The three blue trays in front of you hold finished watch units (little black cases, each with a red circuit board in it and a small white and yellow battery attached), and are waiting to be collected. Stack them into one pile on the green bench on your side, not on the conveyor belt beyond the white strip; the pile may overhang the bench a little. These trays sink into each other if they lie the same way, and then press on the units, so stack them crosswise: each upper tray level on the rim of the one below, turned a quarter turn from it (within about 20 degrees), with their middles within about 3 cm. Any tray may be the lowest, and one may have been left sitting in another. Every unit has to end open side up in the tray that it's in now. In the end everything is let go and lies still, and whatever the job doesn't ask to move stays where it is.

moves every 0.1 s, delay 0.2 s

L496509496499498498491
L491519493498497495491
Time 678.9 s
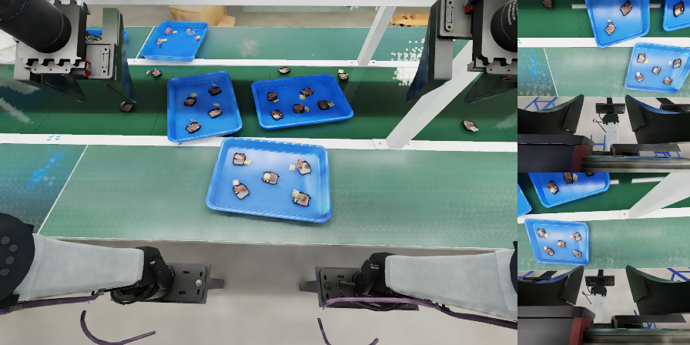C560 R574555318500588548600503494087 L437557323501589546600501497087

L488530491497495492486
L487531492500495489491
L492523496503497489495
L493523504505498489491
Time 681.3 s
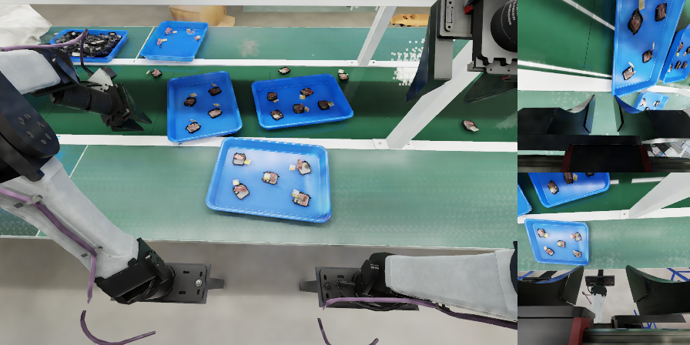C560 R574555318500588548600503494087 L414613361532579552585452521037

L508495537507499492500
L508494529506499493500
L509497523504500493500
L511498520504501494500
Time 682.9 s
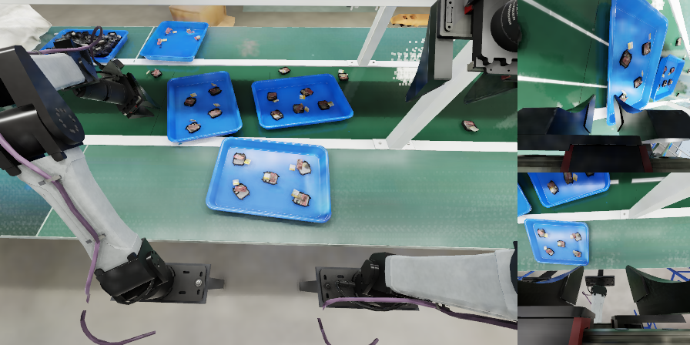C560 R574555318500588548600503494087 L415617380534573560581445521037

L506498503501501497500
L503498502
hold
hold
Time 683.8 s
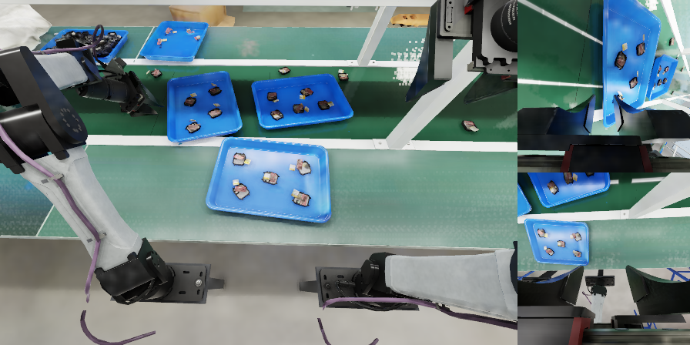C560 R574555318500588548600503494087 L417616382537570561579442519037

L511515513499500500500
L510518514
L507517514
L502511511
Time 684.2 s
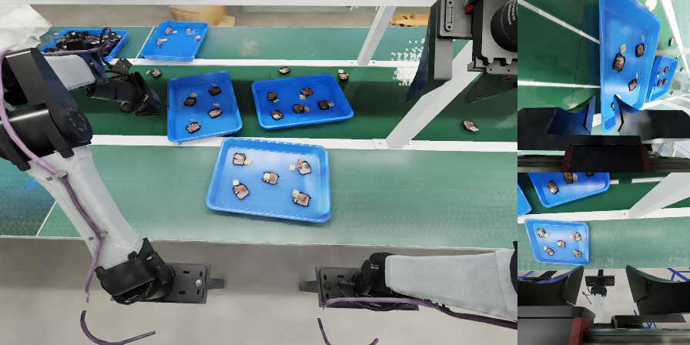C560 R574555318500588548600503494087 L421620385539570560578441518037

L499508510
L498507510
L498508510
L499508507
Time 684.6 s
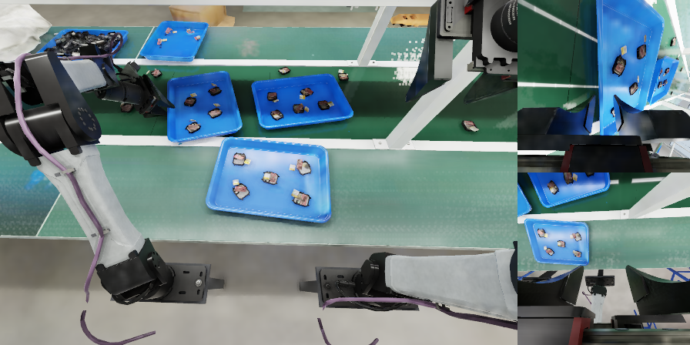C560 R574555318500588548600503494087 L423623387540569560578440518037

L499509506499498502486
L499509506499498503486
L498509507499498503491
L498508506499498503500
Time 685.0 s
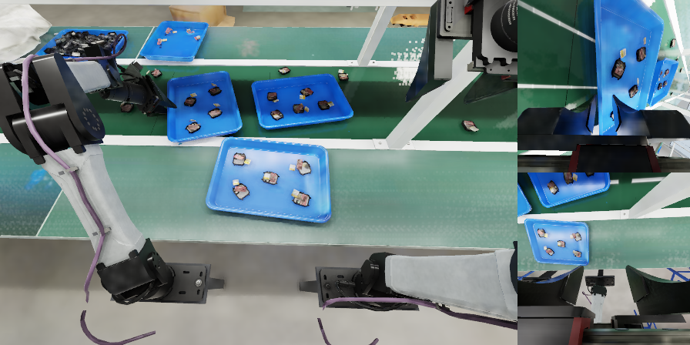C560 R574555318500588548600503494087 L424624389540569560577439518028

L498506506500498503500
L497505504500498503500
L497504503500499503500
L497505503499499503500
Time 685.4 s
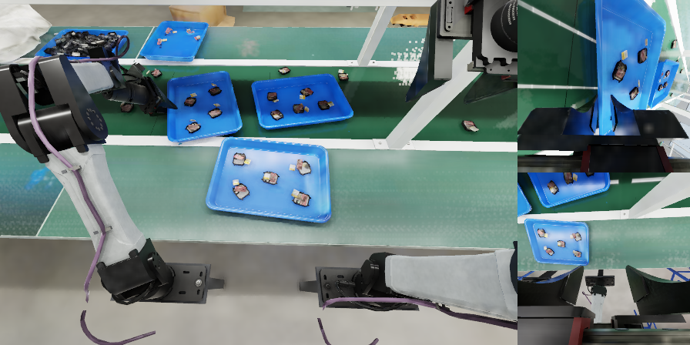C560 R574555318500588548600503495087 L425625390540569560577439518024

L498505502499499503500
L498505502499499503500
L498504500
L498503500
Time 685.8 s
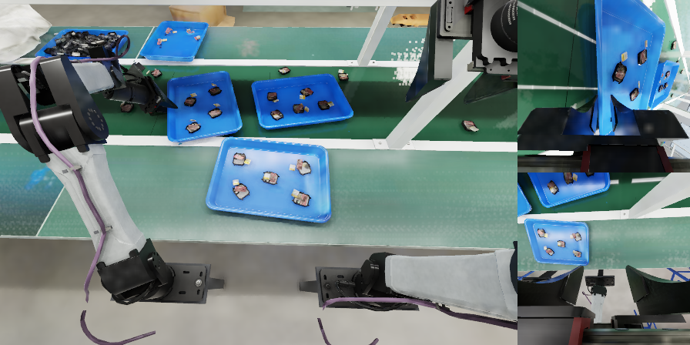C560 R574555318500588548600503495087 L425626391539569560578440518024

L498502500
L498502500
hold
hold
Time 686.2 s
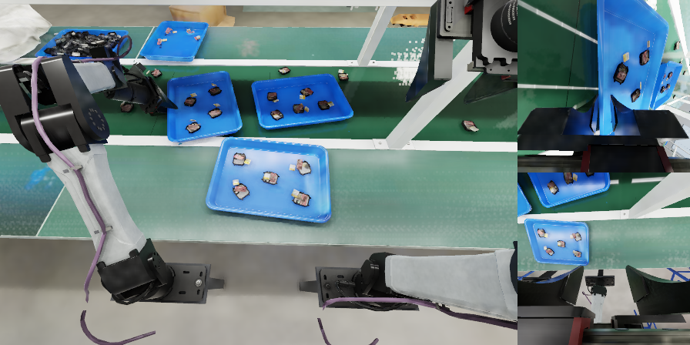C560 R574555318500588548600503495087 L424626391538570560579441519024

hold
hold
hold
L499499500501500500476
L498500500500500500476
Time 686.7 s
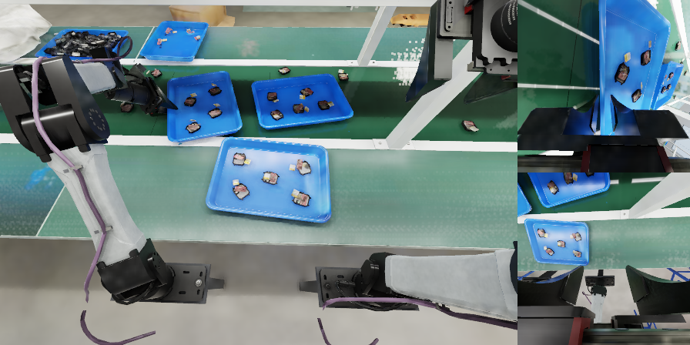C560 R574555318500588548600503495087 L424627391538571560579441519024

L498500499501500500489
L498499499501500499492
L498497499501500498492
L498494499501500498492
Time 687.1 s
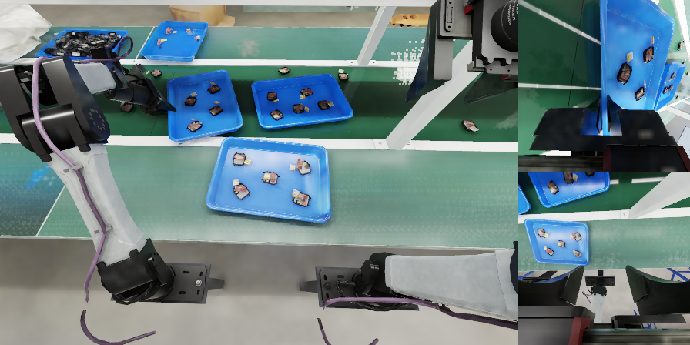C560 R574555318500588548600503495087 L424627391537571560580443519009

L499488499
L500481500
L500471500
L500461500501501499492
L502458499
L503457497502501498492
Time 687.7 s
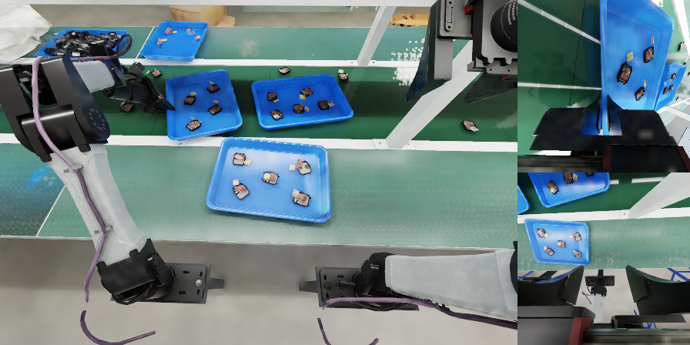C560 R574555318500588548600503495087 L423625391535572560580444520009

L503465495502501497492
L503470495502501497492
L503469497503501498492
L503468499504501498492
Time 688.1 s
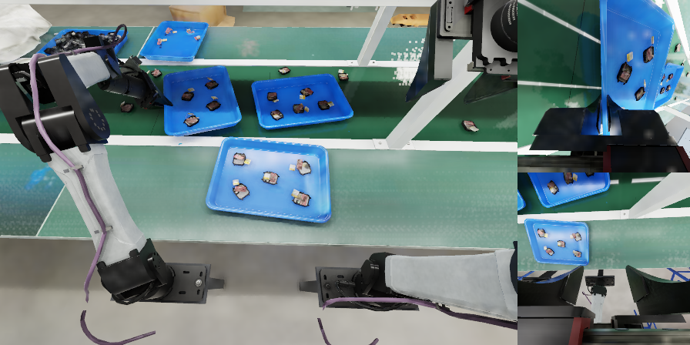C560 R574555318500588548600503495087 L423622391535573558580444522009

L502468500505501498492
L502468500505501498492
L503469501505502498492
L504471502505502498492
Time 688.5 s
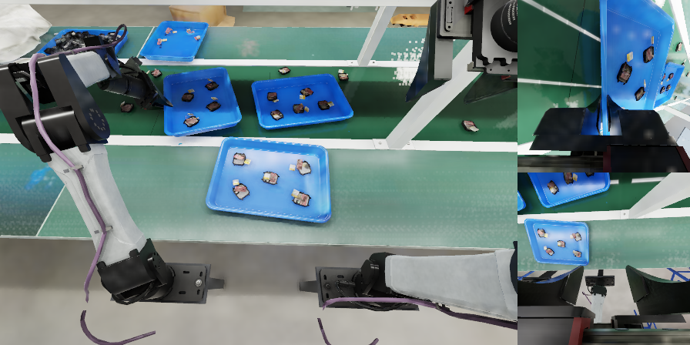C560 R574555318500588548600503495087 L423622390535574557580445522009

L504477502505502498492
L504488500503502498492
L503499499
L502507498
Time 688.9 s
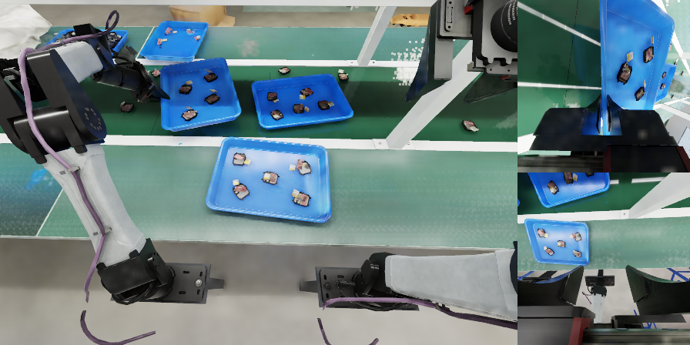C560 R574555318500588548600503495087 L423613391536571561580443519009

L500509499
L500509499
L500508499
L500508499
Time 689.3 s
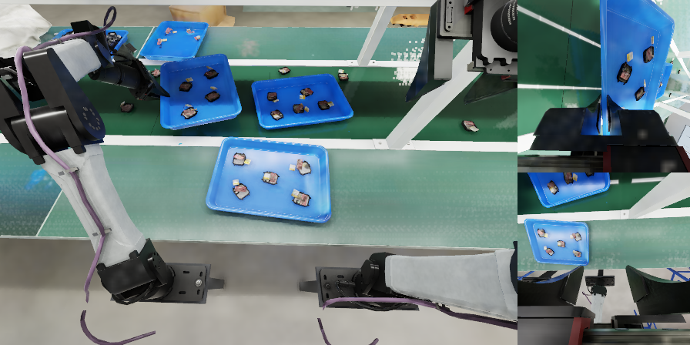C560 R574555318500588548600503495087 L424612391537570561580442517009

L500508499
L500508499
L500508499
L500508499
L507506492
L513505485499502500492
L522501476499504500492
L526484475503506502492
L524468485509506504492
L527464487511507504492
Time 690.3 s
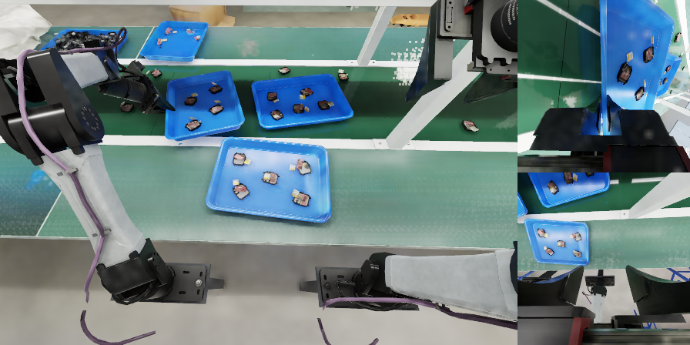C560 R574555318500588548600503495087 L427621383540575553578442523009

L528470484510507503492
L529479479507507502492
L531484476506507502492
L532484476506508502492
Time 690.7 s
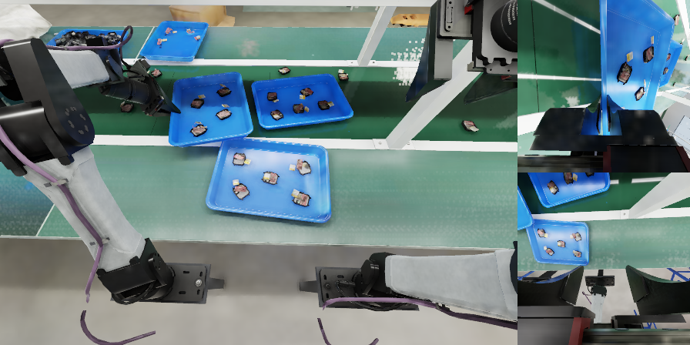C560 R574555318500588548600503495087 L436616375542574553580442516009

L531483477507507502492
L531482477508507502492
L531483476508507501492
L530485477507507501492
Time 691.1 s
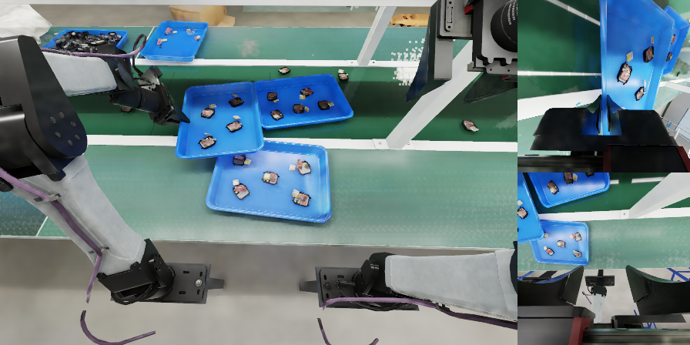C560 R574555318500588548600503495087 L447616364546574549581443510009

L530486477507507501492
L531487475506507500492
L530488475506506500492
L530489474506506500492
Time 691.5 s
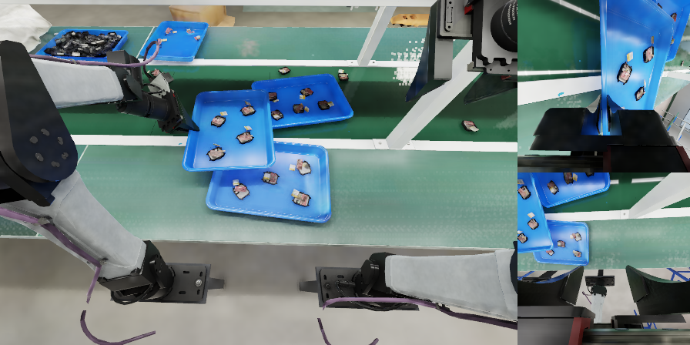C560 R574555318500588548600503495087 L456615354549574546582443503009

L531489474506505500492
L530490475505504500492
L530491475504503500492
L529492475504502500492
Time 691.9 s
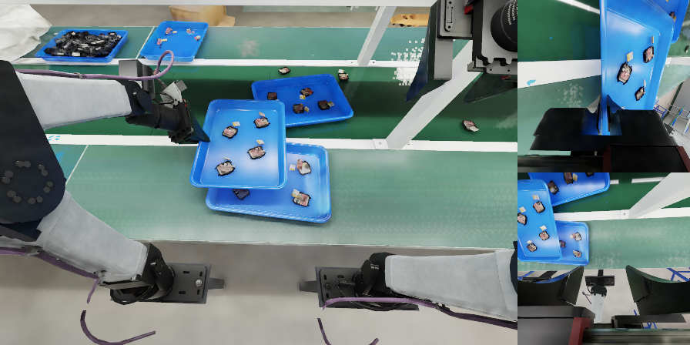C560 R574555318500588548600503495087 L466614343553573543582443495009

L526494475504501500492
L522495479503500500492
L517496485503498501492
L513496490503497501492
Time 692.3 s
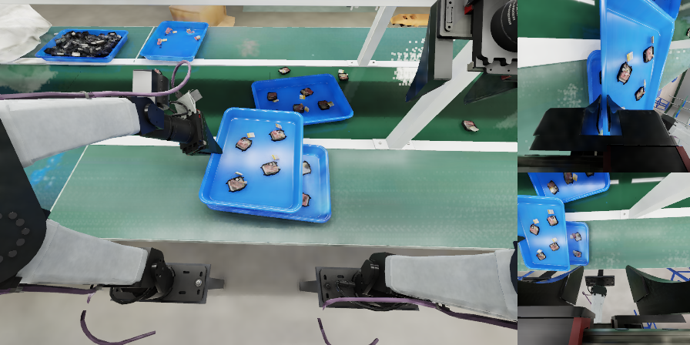C560 R574555318500588548600503495087 L476613332557572540580442489009

L510497493504496501492
L506496497504496501492
L505497499504496501492
L504497501504496501492
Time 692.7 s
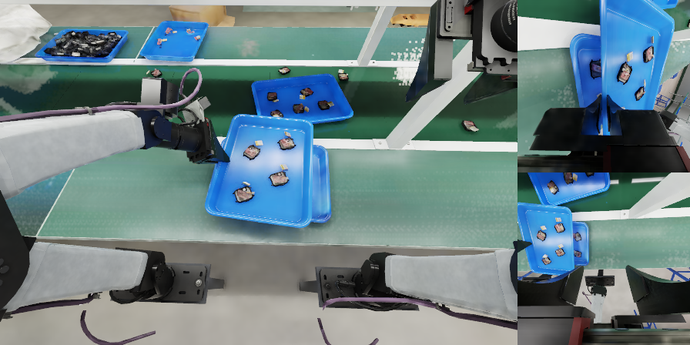C560 R574555318500588548600503495087 L480614327558572539580442487009

L505498500504496501492
L505498500504496501492
L504498500504496501492
L504498501504496501492
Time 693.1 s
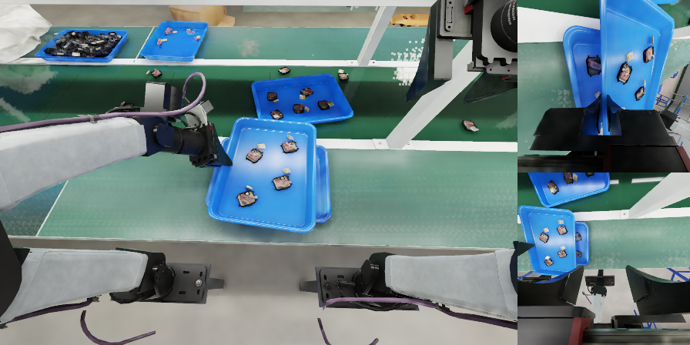C560 R574555318500588548600503495087 L482614325558572538580442487009

L502497504504496501492
L501496506504496501492
L499495507505496501492
L499495507505496501492
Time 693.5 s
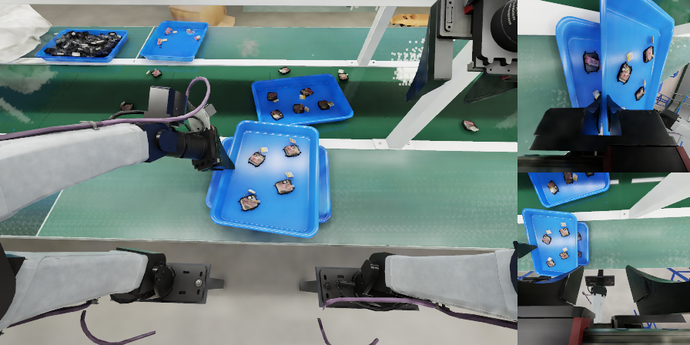C560 R574555318500588548600503495087 L483615323558572538580442487009

L499495507504496501492
L499496507504497501492
L500497505502498501492
L499499503
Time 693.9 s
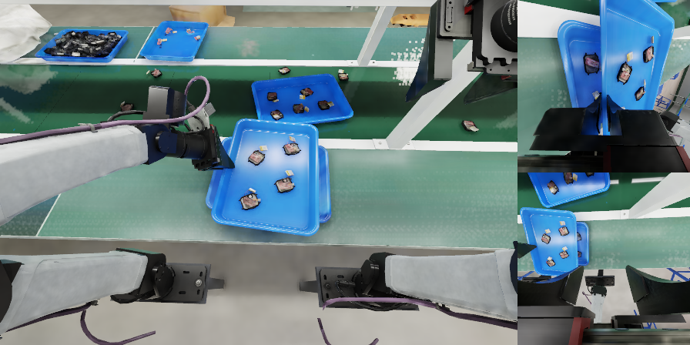C560 R574555318500588548600503495087 L483614324557571541581442488009

hold
hold
hold
hold
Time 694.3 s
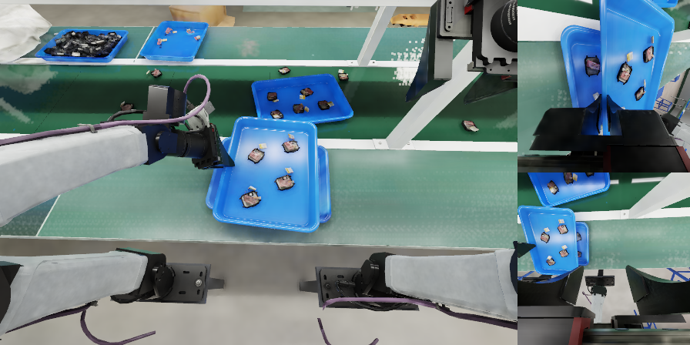C560 R574555318500588548600503495087 L483614325556571542581443488009

L501502501
L501505501
L501510501501500500492
L501515501
L501518500
L501518501
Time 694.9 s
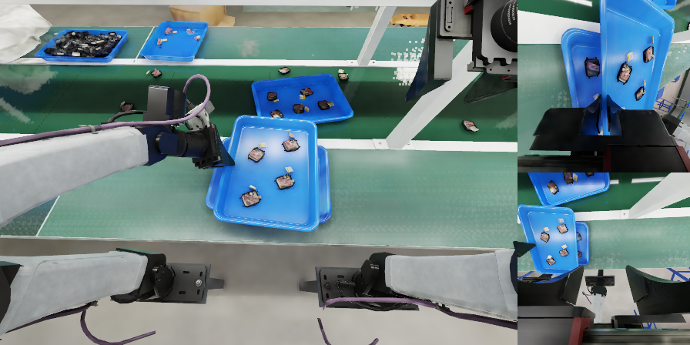C560 R574555318500588548600503495087 L483615325556570544581443487009

L501518501
L501518500
L501516499
L501514499
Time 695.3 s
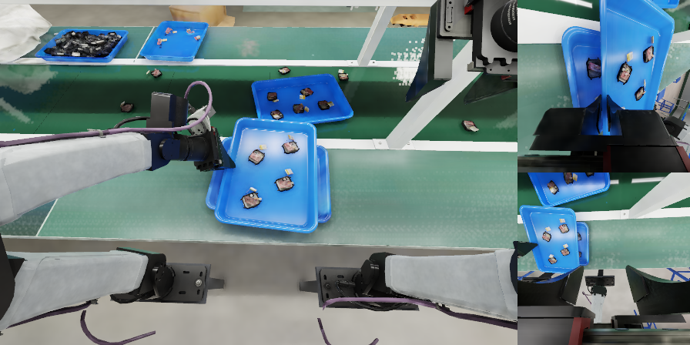C560 R574555318500588548600503495087 L483617325556570545581443486009

L500512499498500500520
L500510498497500500520
L498509497497500501516
L496510493496501502500
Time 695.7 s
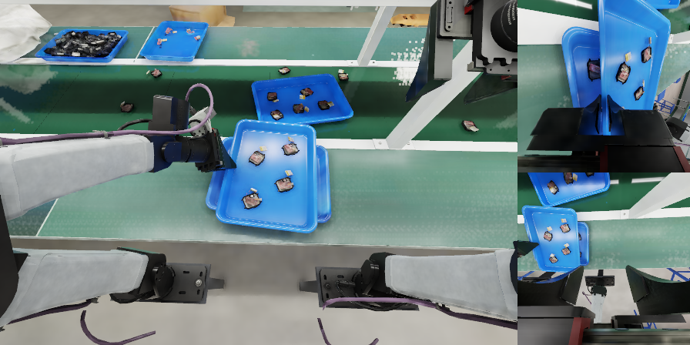C560 R574555318500588548600503495087 L484618327557568546581443486026

L493507490495501502500
L490503488495501502500
L486497484495501502500
L482493480495501503500
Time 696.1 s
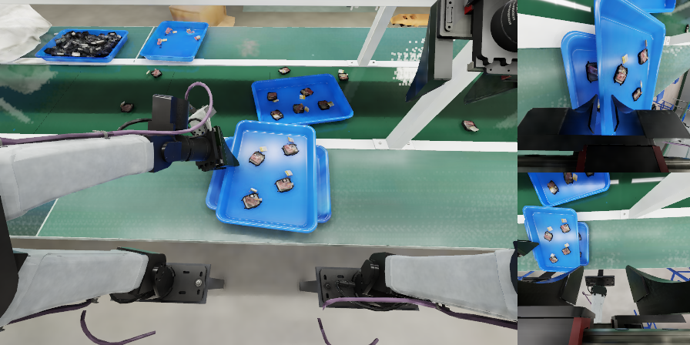C560 R574555318500588548600503495087 L484617327557567547580442485027

L480490490495499504500
L480488499494498505500
L486492517495496505507
L491497528496495505507
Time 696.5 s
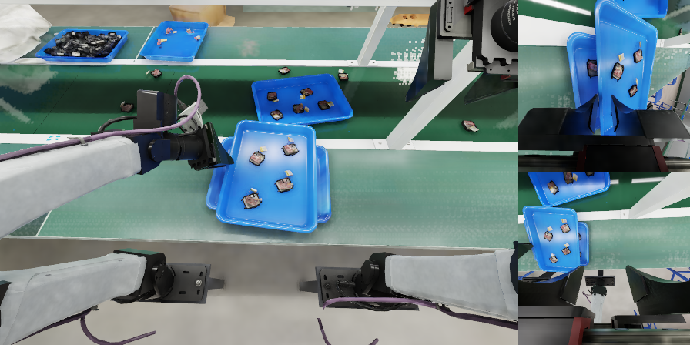C560 R574555318500588548600503495087 L480612326557566549580441487027

L494507534495493506500
L493514524493493506500
L493513529495492506500
L496511536498491506500
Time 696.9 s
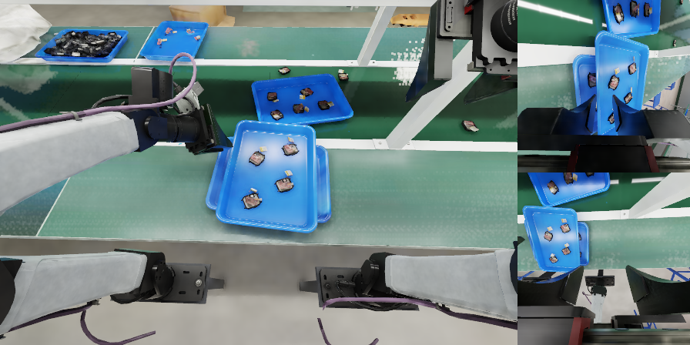C560 R574555318500588548600503495087 L479606335554566552581442490033

L499511546499490506500
L498512535499492505500
L499512536500491505500
L500513539500490504500
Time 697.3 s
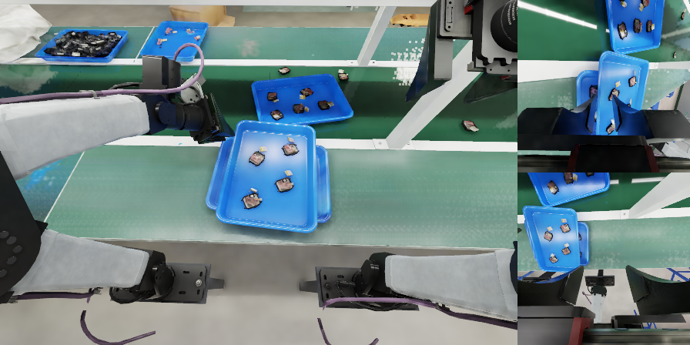C560 R574555318500588548600503495087 L481607346550567556582443496033

L503513548501489504500
L500513537500491504500
L502514537501490504500
L504516539501490504500
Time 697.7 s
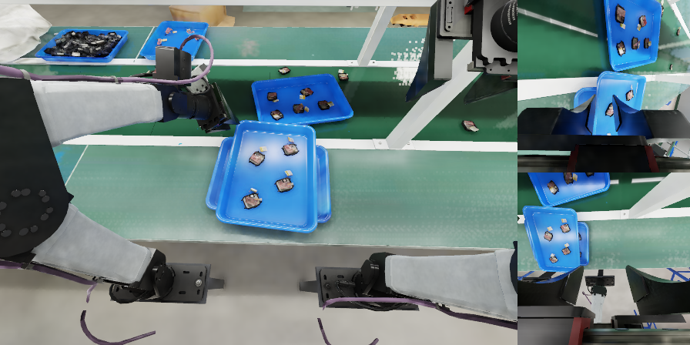C560 R574555318500588548600503495087 L483607356546565560582442500033

L508518547501489503500
L504518537500490504500
L505519535501490503500
L507519534501490503500
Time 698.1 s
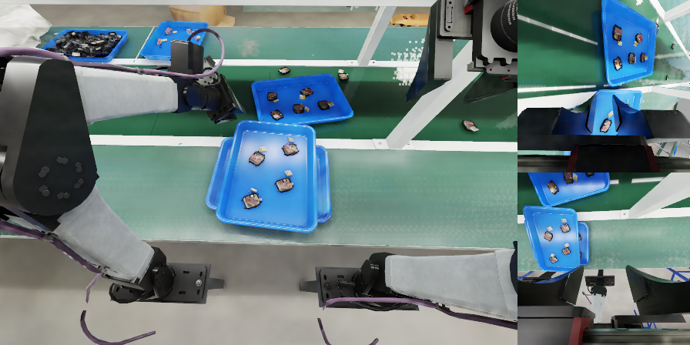C560 R574555318500588548600503495087 L488608368543563565581441504033

L509521536501491503500
L508522532500492503500
L502520525500493504500
L499521521499493504500
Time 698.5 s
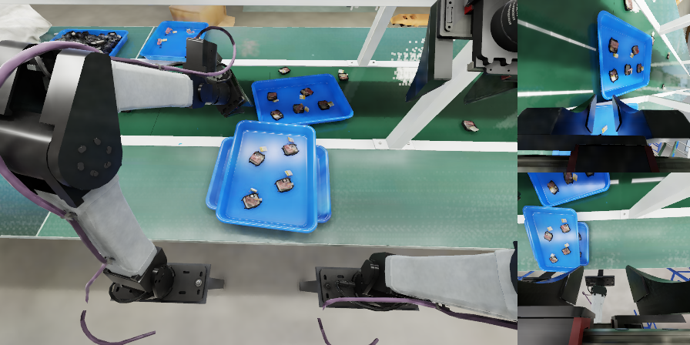C560 R574555318500588548600503495087 L492609375541561568579439507033

L498523519499494504500
L499524517499495505500
L498525515498496505500
L498524514498497505500
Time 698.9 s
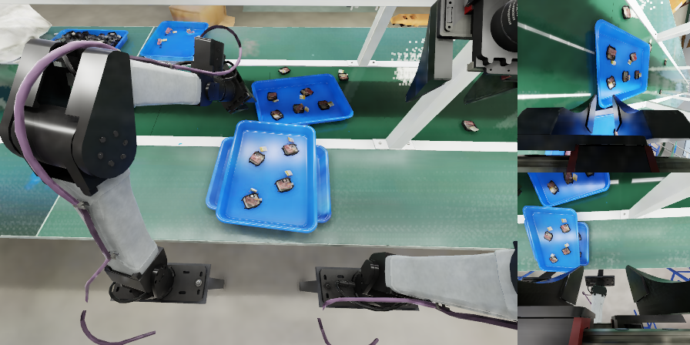C560 R574555318500588548600503495087 L495610380539559571578438509033

L498523514498497505500
L497524514498497505500
L497525512498497505500
L496524509498497506500
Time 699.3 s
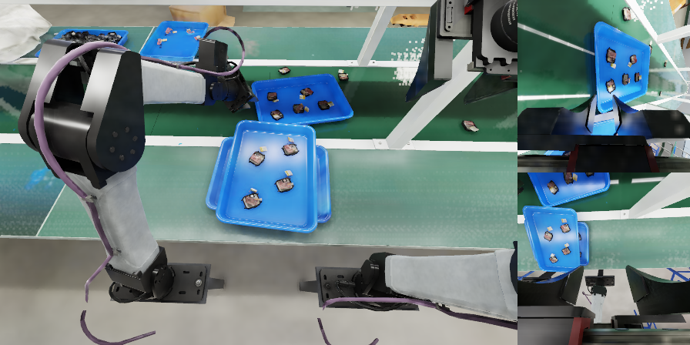C560 R574555318500588548600503495087 L496612383539559571578437509033

L495522507498497506500
L495520507498497506500
L494520507498497505500
L494521507498497505500
